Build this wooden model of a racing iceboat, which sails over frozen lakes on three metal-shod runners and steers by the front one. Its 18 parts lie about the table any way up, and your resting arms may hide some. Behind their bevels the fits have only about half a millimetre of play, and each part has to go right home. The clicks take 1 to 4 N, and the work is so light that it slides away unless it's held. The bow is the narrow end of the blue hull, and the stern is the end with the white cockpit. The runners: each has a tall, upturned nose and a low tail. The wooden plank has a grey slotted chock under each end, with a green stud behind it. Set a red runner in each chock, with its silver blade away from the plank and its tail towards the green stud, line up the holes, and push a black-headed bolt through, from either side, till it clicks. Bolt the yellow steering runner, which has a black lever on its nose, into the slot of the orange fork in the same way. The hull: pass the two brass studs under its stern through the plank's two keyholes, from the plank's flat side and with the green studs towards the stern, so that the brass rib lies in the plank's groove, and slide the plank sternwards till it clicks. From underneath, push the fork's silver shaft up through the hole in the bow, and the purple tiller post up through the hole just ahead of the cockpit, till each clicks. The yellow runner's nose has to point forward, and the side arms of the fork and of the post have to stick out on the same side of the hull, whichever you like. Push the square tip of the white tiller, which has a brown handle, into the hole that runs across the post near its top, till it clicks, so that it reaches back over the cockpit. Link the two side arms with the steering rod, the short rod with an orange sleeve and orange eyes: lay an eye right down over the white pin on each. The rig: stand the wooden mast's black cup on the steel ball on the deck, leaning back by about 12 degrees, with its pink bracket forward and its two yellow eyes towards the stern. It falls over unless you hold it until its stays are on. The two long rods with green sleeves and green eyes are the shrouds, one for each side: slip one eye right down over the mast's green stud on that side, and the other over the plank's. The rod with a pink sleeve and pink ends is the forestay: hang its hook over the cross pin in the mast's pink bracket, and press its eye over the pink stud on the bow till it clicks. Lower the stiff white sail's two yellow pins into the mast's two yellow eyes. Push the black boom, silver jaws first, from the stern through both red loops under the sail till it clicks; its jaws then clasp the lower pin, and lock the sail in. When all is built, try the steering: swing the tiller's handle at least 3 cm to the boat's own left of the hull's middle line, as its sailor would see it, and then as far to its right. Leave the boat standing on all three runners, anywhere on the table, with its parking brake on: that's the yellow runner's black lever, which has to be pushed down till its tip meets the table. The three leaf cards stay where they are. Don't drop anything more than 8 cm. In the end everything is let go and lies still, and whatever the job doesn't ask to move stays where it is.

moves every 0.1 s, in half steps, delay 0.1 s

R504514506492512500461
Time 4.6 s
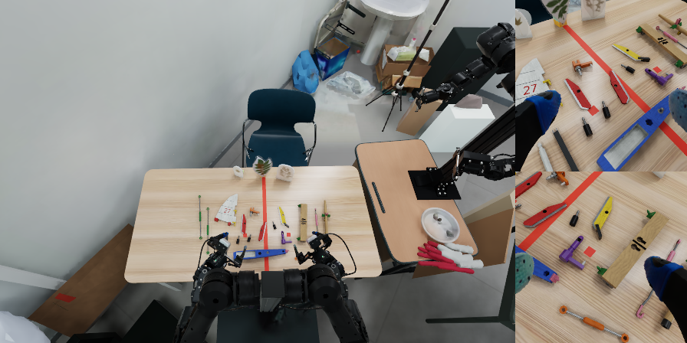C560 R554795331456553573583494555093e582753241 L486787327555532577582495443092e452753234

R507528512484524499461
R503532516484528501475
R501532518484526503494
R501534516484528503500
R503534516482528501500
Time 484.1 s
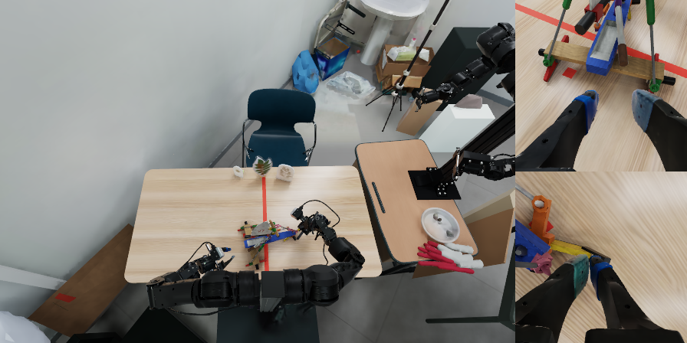C560 R557825353476594523564498577000e591753295 L481809317579540547551499414029e426740267

R508518506
R507518510
R511518511
R509514511
R508514508
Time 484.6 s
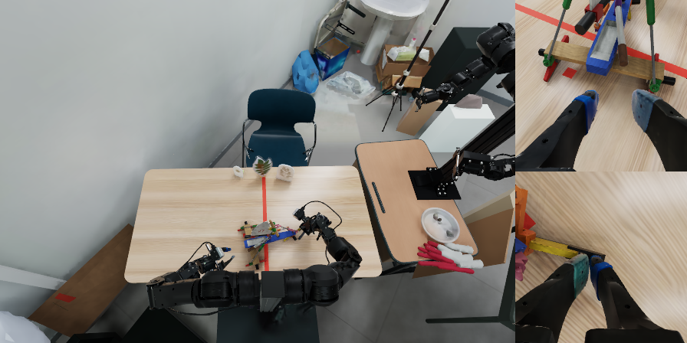C560 R559830354476594523565498576000e589754296 L481809317579540547551499414029e426740267

R508518508
R502518506
R500518504
R498516500
R496516494
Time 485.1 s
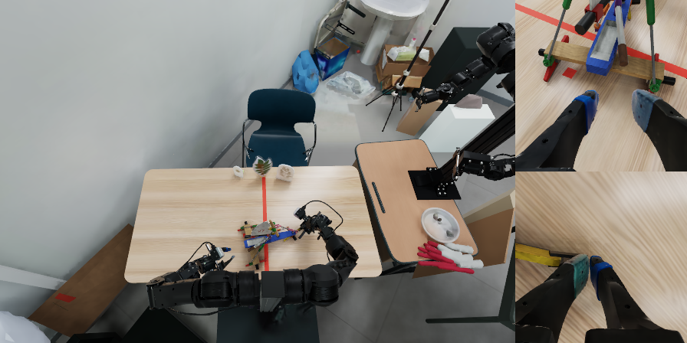C560 R561833357476594525566496575000e586755298 L481809317579540547551499414029e426740267

R497512490e500496508
R497510488e502496506
R497502486
R497492486
R499478486
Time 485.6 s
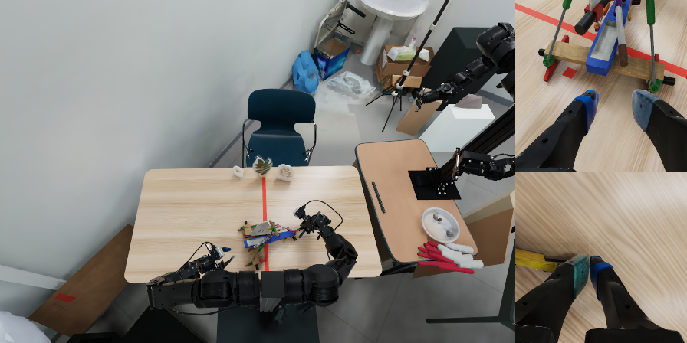C560 R560832357476594524565497576000e587754299 L481809317579540547551499414029e426740267

R500464492
R502474500
R500488506
R500496504
R500496504
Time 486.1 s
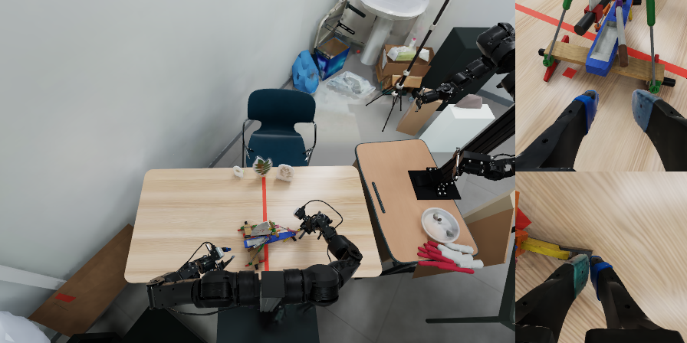C560 R560829355476595522564498577000e590752297 L481809317579540547551499414029e426740267

R500496504
R500496504
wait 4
R506488498
R510478497
R512472497502500500540
R508472496502500500540
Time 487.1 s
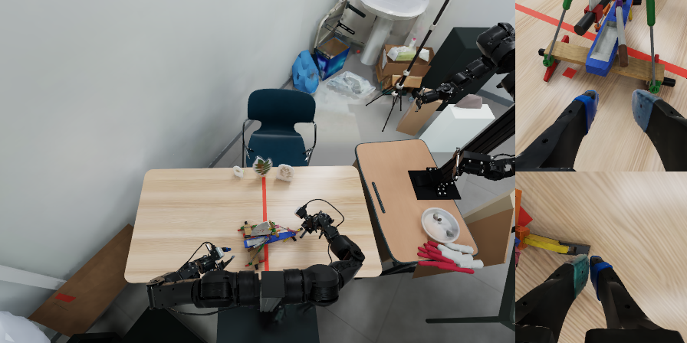C560 R561824355476594523565498576011e592750296 L481809317579540547551499414029e426740267

R524462493500500500529
R539452490500500500509
R551448491
R545448490
R526470493
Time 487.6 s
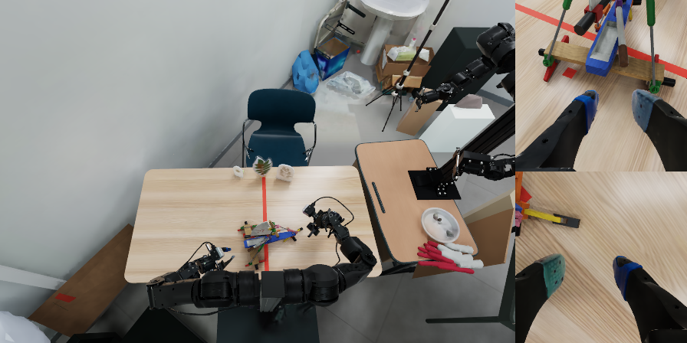C560 R570813353476594523565498576039e598744292 L481809317579540547551499414029e426740267

R508490498
R496500498
R496500500
hold
hold
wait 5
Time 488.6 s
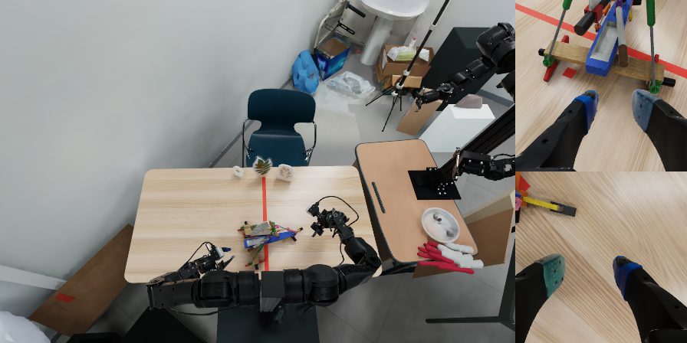C560 R572812353477594523565497576039e600742291 L481809317579540547551499414029e426740267

hold
hold
hold
hold
hold
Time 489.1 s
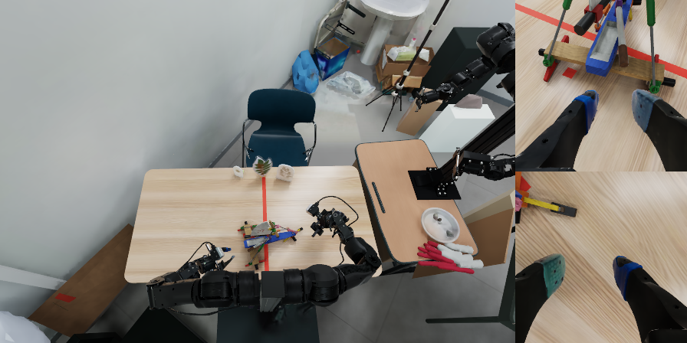C560 R572812353477594523565497576039e600742291 L481809317579540547551499414029e426740267

done
